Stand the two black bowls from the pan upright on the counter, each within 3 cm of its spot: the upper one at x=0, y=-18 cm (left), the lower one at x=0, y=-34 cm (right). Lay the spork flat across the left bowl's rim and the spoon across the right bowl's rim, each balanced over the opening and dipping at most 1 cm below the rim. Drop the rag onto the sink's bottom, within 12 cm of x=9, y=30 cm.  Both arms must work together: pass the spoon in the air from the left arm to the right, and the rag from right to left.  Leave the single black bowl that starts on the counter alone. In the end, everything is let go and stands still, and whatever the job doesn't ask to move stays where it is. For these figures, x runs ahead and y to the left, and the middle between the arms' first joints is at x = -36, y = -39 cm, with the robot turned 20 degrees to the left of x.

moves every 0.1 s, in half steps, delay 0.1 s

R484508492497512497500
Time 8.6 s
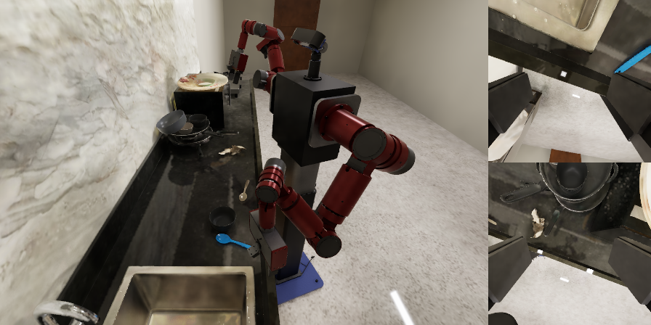C534 R483596596473596488465502594078e547545647 L516667358504600502464500593078e558646361

R467518486493524495500
R450530480490536492489
R436538473489546490489
R430542470488552487488
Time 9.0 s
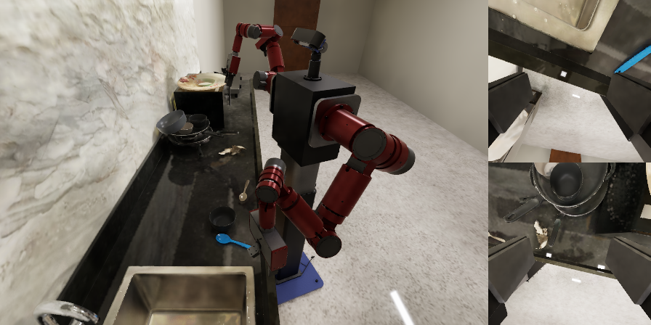C534 R472601591474596486491512599069e541538641 L516667358504600502464500593078e558646361

R426544469488554487491
R425546471488554487489
R426546469488554487491
R429550474486554486489
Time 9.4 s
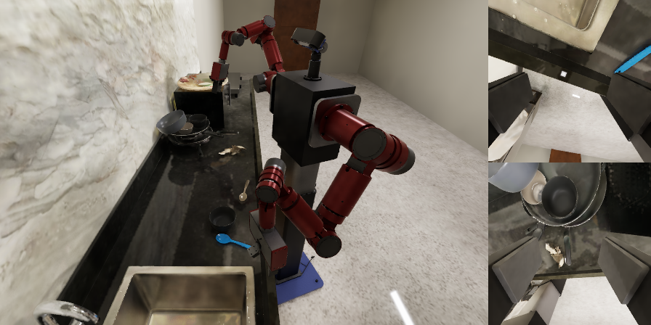C534 R456610583477596485533522592055e528528628 L516667358504600502464500593078e558646361

R433556480486552486491
R448562492488550487489
R459564502490546488492
R472552507493534491494
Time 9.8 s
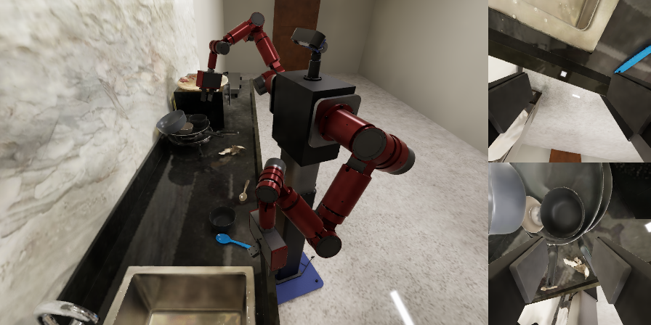C534 R444622581479596483567527569041e514525619 L516667358504600502464500593078e558646361

R484540509494524494495
R494522506497512497500
R499506504
hold
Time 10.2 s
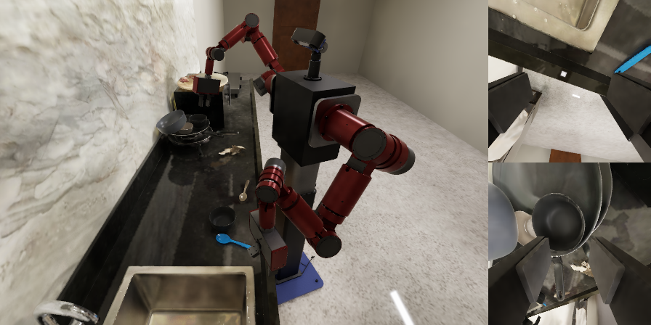C534 R442627582480597483574526561038e508526616 L516667358504600502464500593078e558646361

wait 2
R500530506
R501558515
R503572516501500498495
R499574508501500498495
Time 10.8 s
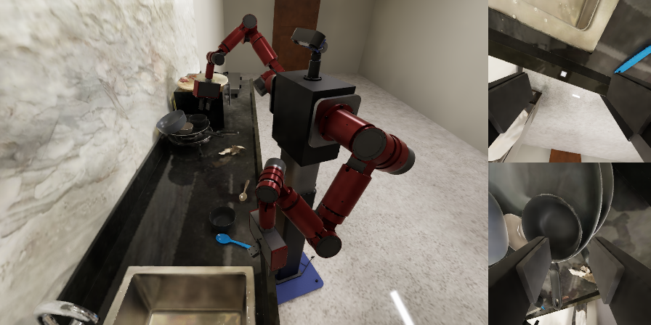C534 R441636584479596483574527561035e504528616 L516667358504600502464500593078e558646361

R497564501
R496554499
R498530499501500498467
R502510501501500498467
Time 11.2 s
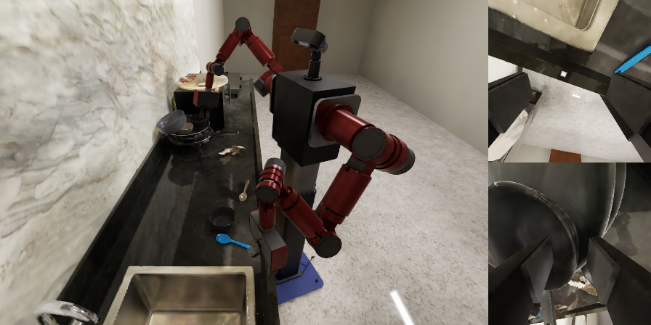C534 R440647584480597483574526562017e497530613 L516667358504600502464500593078e558646361

R500502500500500500483
R502502501500500500494
R502500501500500500495
R502500501500500500495
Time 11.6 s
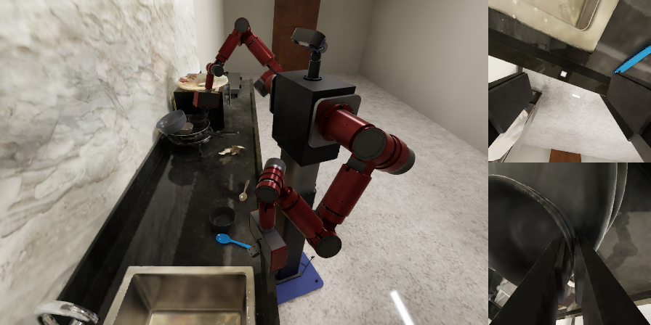C534 R440647584480596483574526562007e498530613 L516667358504600502464500593078e558646361

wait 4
R500474500
R500446500
R500412489
R504390482
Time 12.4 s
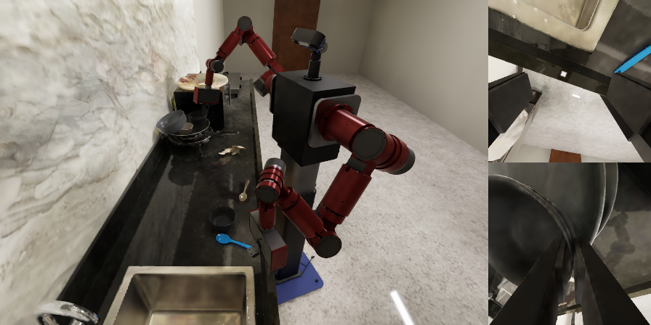C534 R441637584481597484575525562006e502528614 L516667358504600502464500593078e558646361

R522422440499494502495
R540464400499488502495
R553490389502484501495
R553500387501484503495
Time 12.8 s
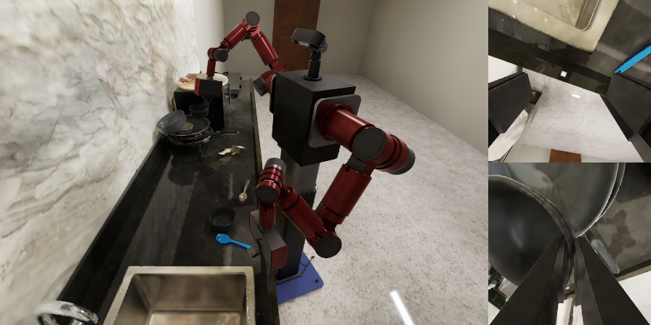C534 R449626566481597482570526566006e510523607 L516667358504600502464500593078e558646361

R556504386502486501495
R556504386503486499495
R555508388500484500495e496494435
R555514388500484500495e491498435
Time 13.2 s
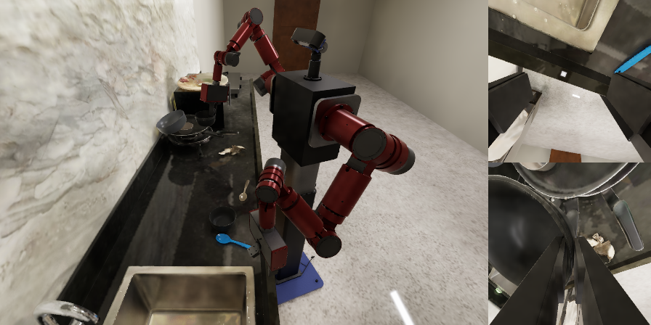C534 R460627542483596480563527573006e511519591 L516667358504600502464500593078e558646361

R554532392500486500495
R553546394502486501495
R552564404503484499495
R547576411503484499495e478530396
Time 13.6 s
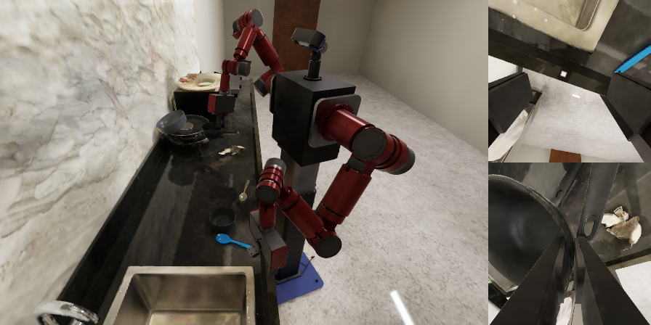C534 R470636519485596478555527579006e509522573 L516667358504600502464500593078e558646361

R545586416503486499495
R544590418503484499495
R543590422503484499495
R543590422503486499495
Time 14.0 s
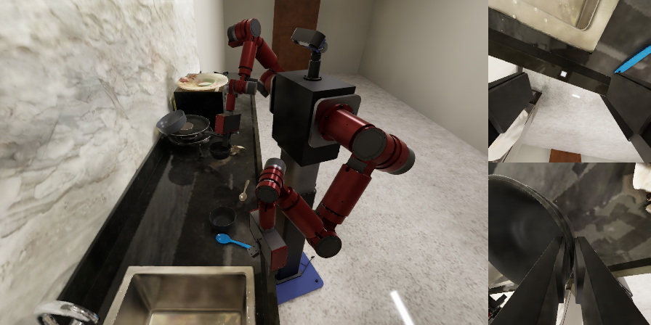C534 R479653501487596477547527584006e507531551 L516667358504600502464500593078e558646361

R536586443502490501495
R526580463500492500495
R512568483e494548453
R506558494
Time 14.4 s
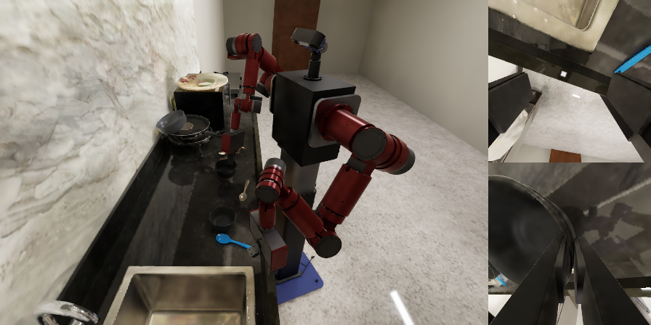C534 R484670491488596476542527587006e508541537 L516667358504600502464500593078e558646361

R504532499
R504510501
hold
hold
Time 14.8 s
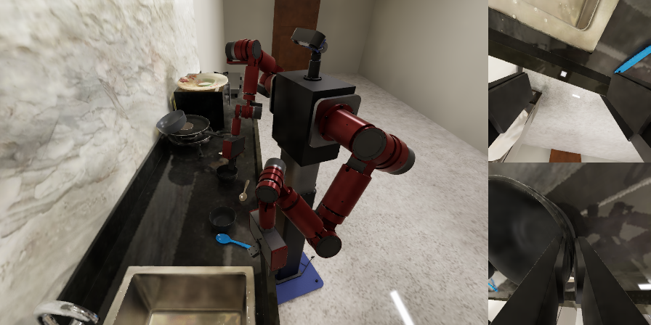C534 R484674491489596476542526587006e507546533 L516667358504600502464500593078e558646361

R500502500
R500504500
R500506500
R500506500
R500504500
R500504500
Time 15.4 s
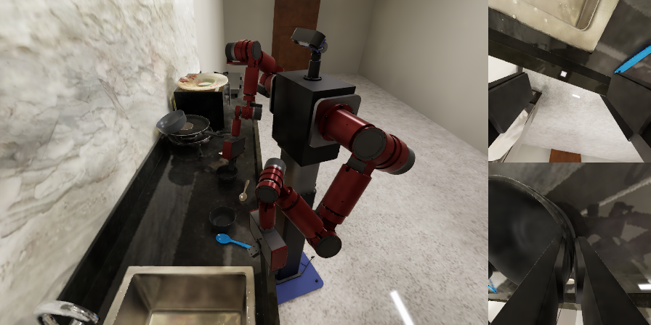C534 R484675491489596476542526587006e507546532 L516667358504600502464500593078e558646361

R500504500
R500506500
R500500500
R500500500
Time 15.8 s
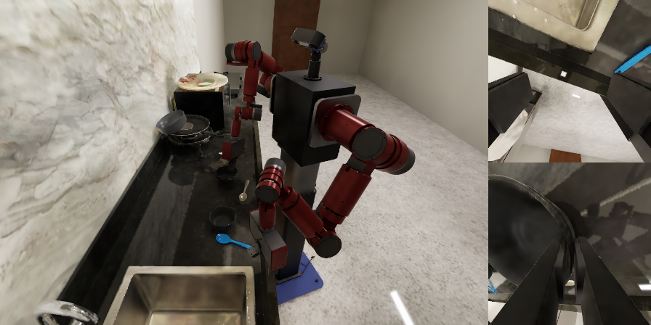C534 R484675491489596476542526587006e507547532 L516667358504600502464500593078e558646361

hold
hold
R500500500500500500514
R500500500500500500513
R500500500500500500505
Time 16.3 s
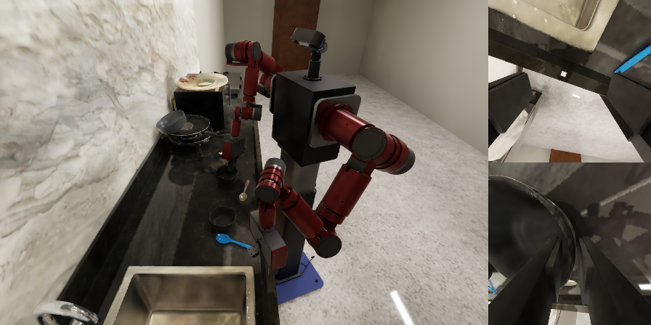C534 R484675491489596476542526587020e507547532 L516667358504600502464500593078e558646361

hold
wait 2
R501488503
R504474508
R501482503
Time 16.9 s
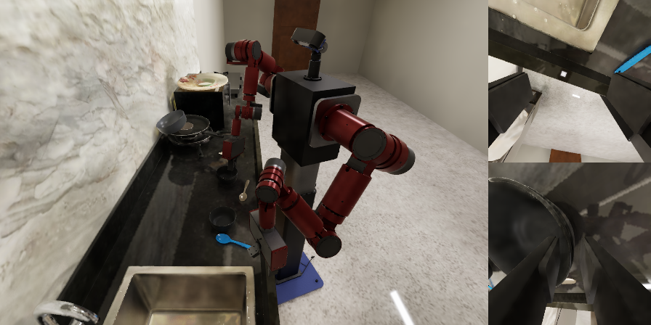C534 R485673492489597476542526587020e507546533 L516667358504600502464500593078e558646361

R498494499
hold
hold
R500500500500500500481
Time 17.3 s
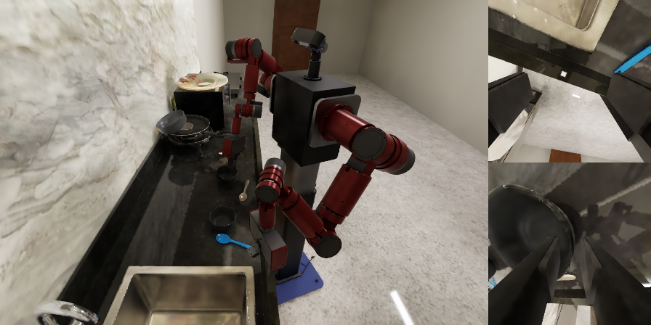C534 R484672492489596476542526587020e507544534 L516667358504600502464500593078e558646361

R500500500500500500481
hold
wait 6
R500474500
R500448500
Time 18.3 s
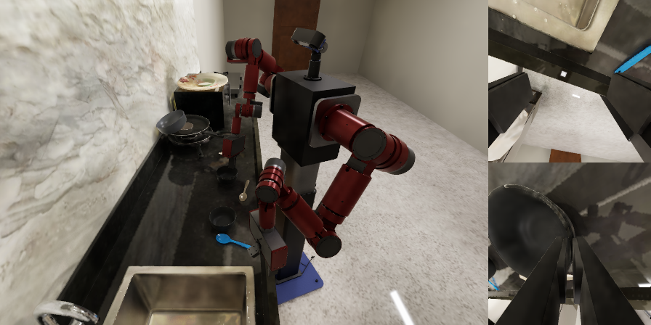C534 R485671492489597477542526587005e507542536 L516667358504600502464500593078e558646361

R497426484498498499497
R496416471
R493444438497490501497
R489476413499482502497
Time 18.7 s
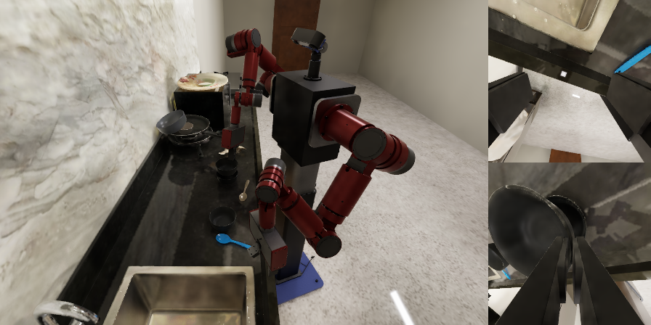C534 R483656486489596476538526589004e505538541 L516667358504600502464500593078e558646361

R493498406500480500497
R495504402499482497497
R496518409499482497497
R499530415498480499497
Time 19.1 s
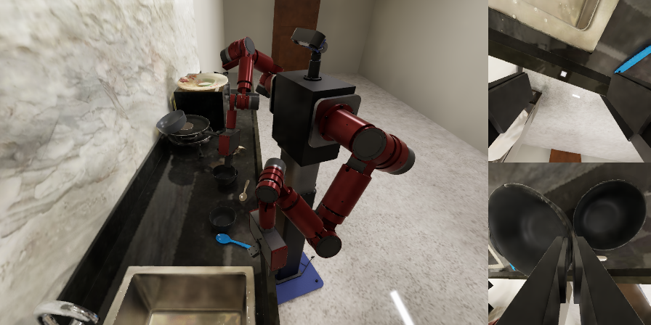C534 R481656466493596475525526593004e499548535 L516667358504600502464500593078e558646361

R501548439501488498497
R504560459
R504558476
R505552487
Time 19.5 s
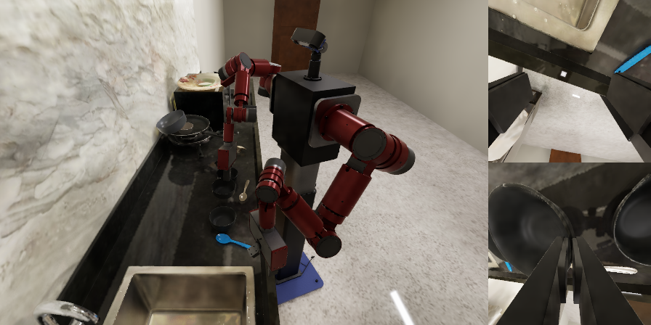C534 R481667456495596474520526594004e496560528 L516667358504600502464500593078e558646361

R502528494
R503508499
hold
hold
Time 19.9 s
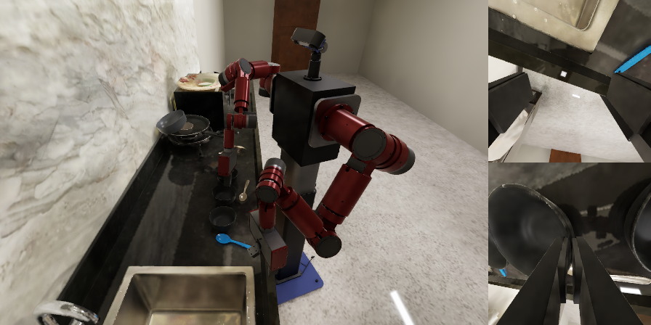C534 R481670455495597474520526594004e496564526 L516667358504600502464500593078e558646361

R500514500
R499528502499502502497
R499520502500502500517
R501506503500500500517
R500500500500500500508
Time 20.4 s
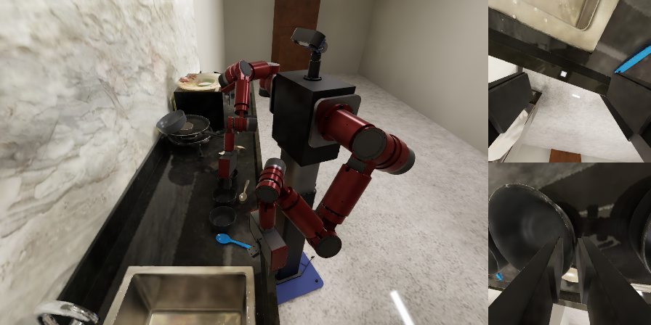C534 R481674455494596474521527594020e496566526 L516667358504600502464500593078e558646361

hold
hold
hold
hold
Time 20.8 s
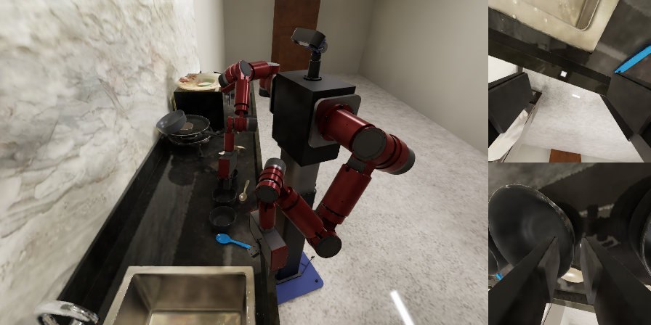C534 R481674455494596474521526594020e496564526 L516667358504600502464500593078e558646361

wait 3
R501472504
R501444509
R501430528503516499510
R503430546505532498510
R504446554508546496508
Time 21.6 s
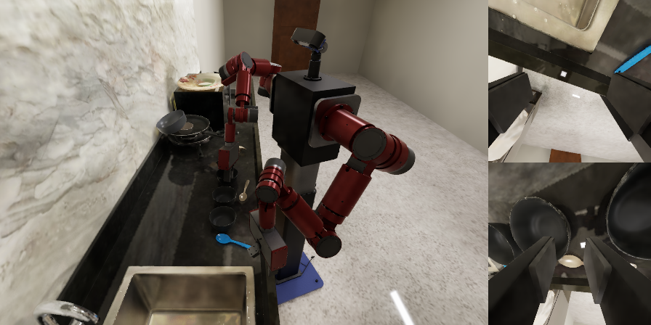C534 R482661462493597478533523592030e499555529 L516667358504600502464500593078e558646361

R507464562511558493505
R508474567511560493506
R510476567511560493500
R509476569512562491506e509468522
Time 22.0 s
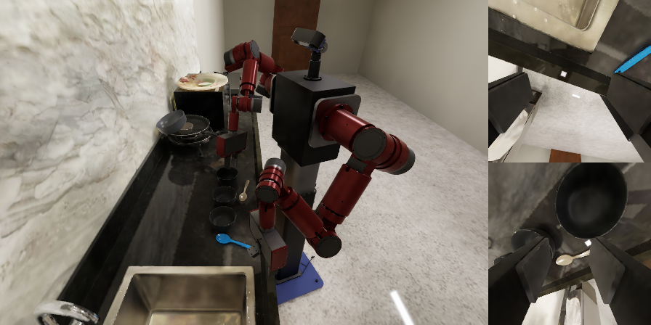C534 R485656476492599490571513569039e506545533 L516667358504600502464500593078e558646361

R509478569512562491505e499472527
R514480569512560491506
R512478568511560493505
R509480569511562493506
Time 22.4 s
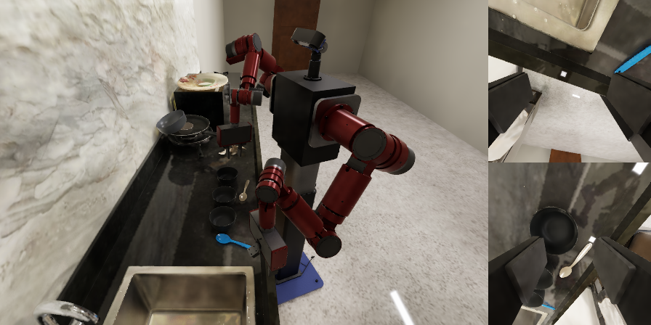C534 R489651491497600502596503529048e507539538 L516667358504600502464500593078e558646361

R509484569512562491505e481480536
R507488568512560491506e467484537
R509492569512560491505
R505498568511562493506
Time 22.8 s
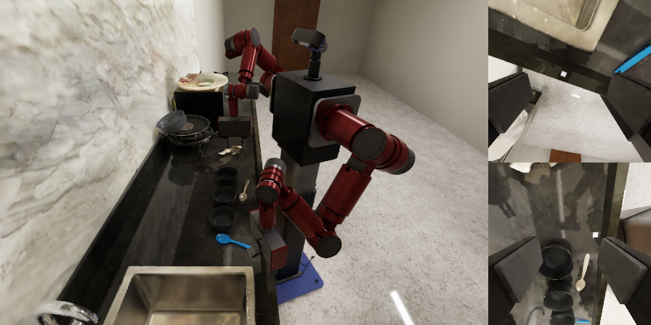C534 R491649506506599510598496483057e505535544 L516667358504600502464500593078e558646361

R503502567510562495505e480486533
R502504565509562505505e497482531
R502508560508560513500
R499510561508560518506
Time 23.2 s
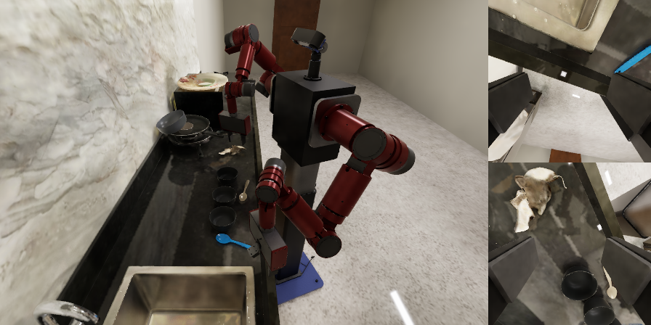C534 R492650519509599513579501439064e507532549 L516667358504600502464500593078e558646361

R498514563508560520505
R497518563508560520505e529490502
R495520562508560518500e518496498
R498522559507556515505
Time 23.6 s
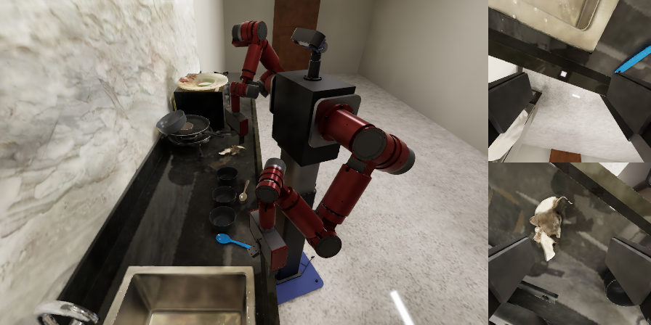C534 R492654532502599516542514410072e514530548 L516667358504600502464500593078e558646361

R494524557509554516500
R496520545508542513500
R499514532505530508500
R498508516503516503500e493502502
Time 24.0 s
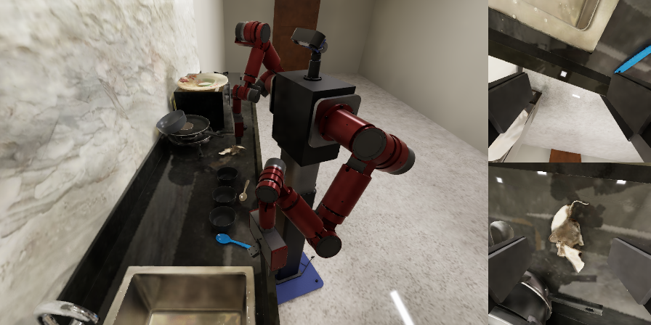C534 R491658541498598521510521403076e517530546 L516667358504600502464500593078e558646361

R501502504
hold
hold
hold
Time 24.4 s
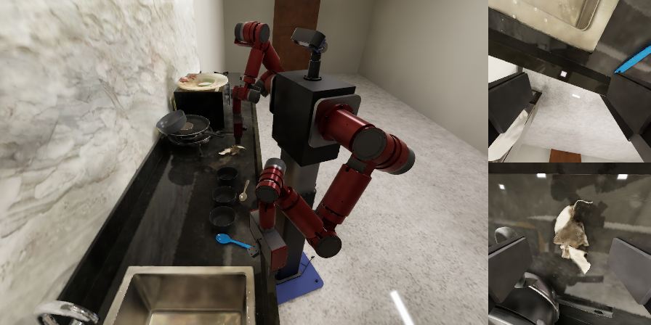C534 R491659541499598522508522403076e515532545 L516667358504600502464500593078e558646361

R500522506
R502542513497498501500
R505562521
R506574525
R507568522e460550464
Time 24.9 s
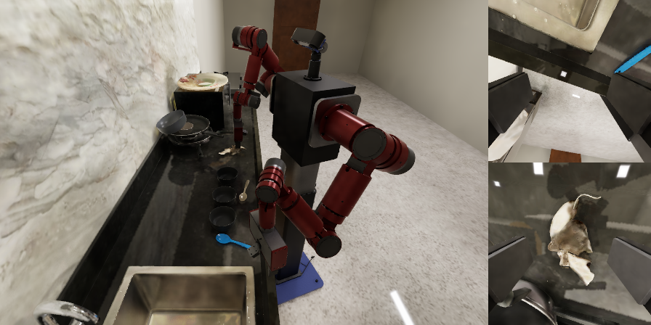C534 R491671544497598520509520402076e512537540 L516667358504600502464500593078e558646361

R507560515e463546472
R505546508
R504534506
R501518503500498500460
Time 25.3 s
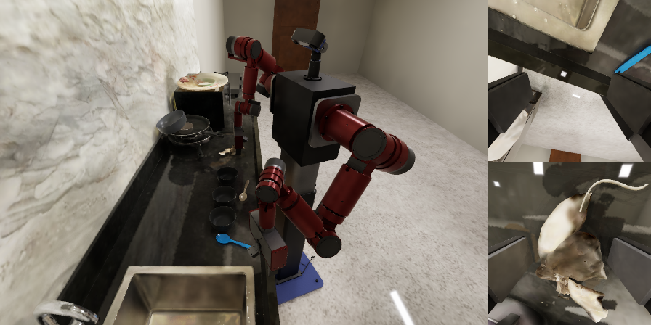C534 R491681546498598520509520402076e507545534 L516667358504600502464500593078e558646361

R501504503500498500460
R499500502502500501460
R500500500500500500460
R500500500500500500460e492498504
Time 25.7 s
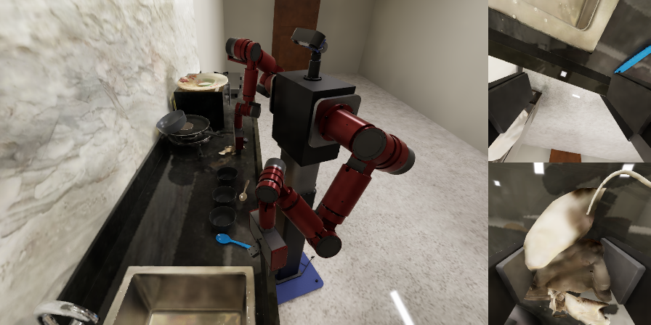C534 R492681546498598520509521403054e506546533 L516667358504600502464500593078e558646361

R500500500500500500460
hold
hold
hold
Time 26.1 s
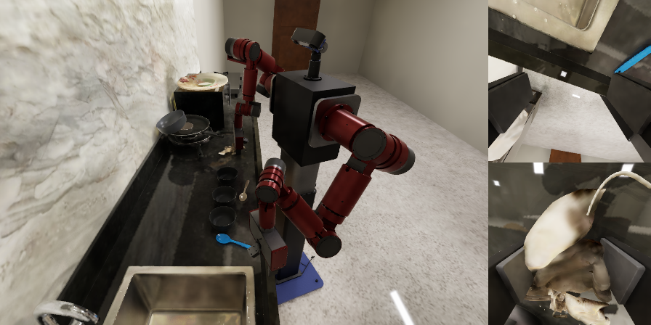C534 R491681546497598520509521403054e506545535 L516667358504600502464500593078e557646361

hold
R500472494 L492486505507506505500
R498446487 L481470512511512510500
R497416467495510496490 L469454521517520517500
R499396455491518490490 L462444529522526521500e483468481
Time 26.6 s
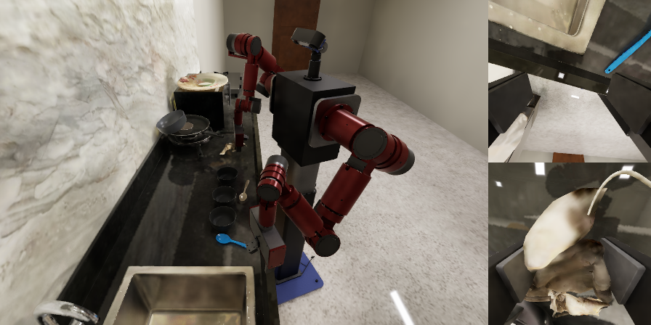C534 R492671544500598521507521403054e505538543 L513661361498599510474490596078e556643361

R498388440480528484490e457434631 L459442538525528524500e487468478
R501388432476536479490e447454636 L460444539527530525500
R499396419475540476490 L462452552527530525500
R495404409475542476490 L463460561527530525500
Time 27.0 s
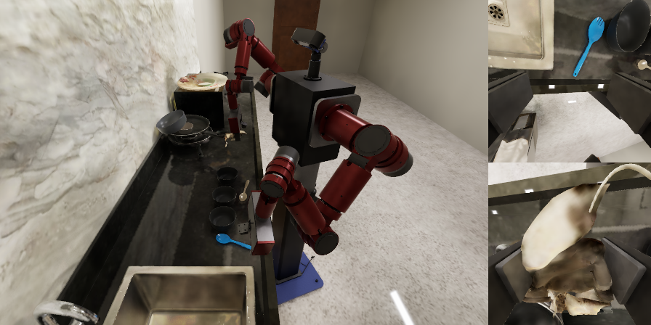C534 R493648530518598505485508401055e497529566 L504650371485594532499468595078e553639359

R492432421473544473490e442514573 L467470569529532525500e499500504
R491460435472546471490e429528572 L468476576529532525500e502506507
R494474440473548469490 L476486578528532523500
R492480440473548469490 L475490587528532523500
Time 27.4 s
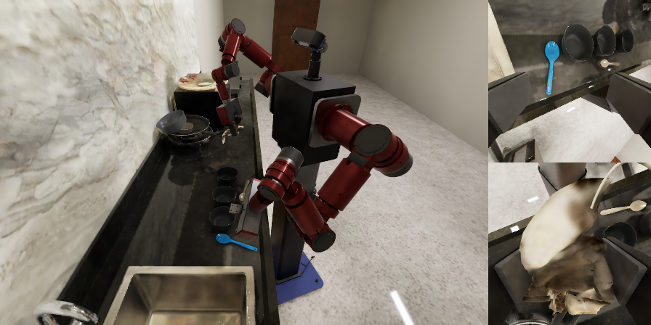C534 R491637514535591476453495412055e486532580 L497645387479580556530451582078e551640363

R488486438473548469490e440546555 L476492589528530523500
R487488436474548467490e437556556 L476492589530532523500
R489490436474548467490 L476492589530532523500
R489492436474548467490 L476492589528532523500
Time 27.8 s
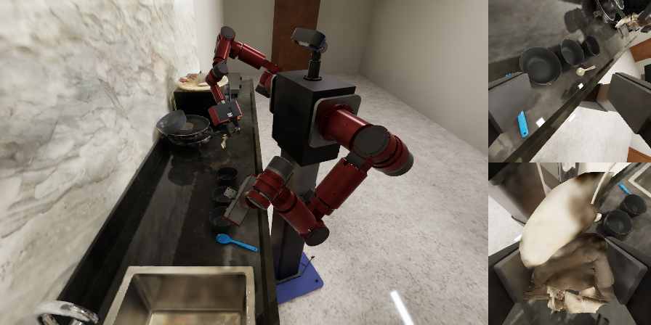C534 R488633500540574445423494436056e475543591 L491643406482563576557444560078e550643371

R489494436474546467490 L478490592528532523500
R489494436474546467490 L478490590530532523500
R491494437474548467490 L478490590530532523500
R491494437475548468490 L478490590528532523500
